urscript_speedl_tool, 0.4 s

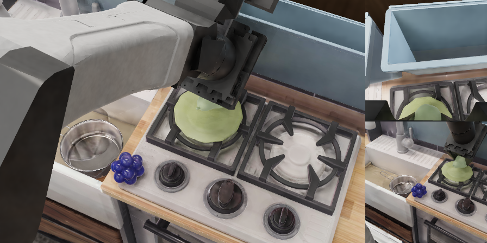R 47 548 400, 31 79 53, 86 0 -51, 36. Camera 606, 0 84 54, 100 0 0

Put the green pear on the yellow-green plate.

speedl(in_tool([0.002, 0.001, -0.002, -0.01, 0.00, 0.02]), a=5)
rq_move(149)
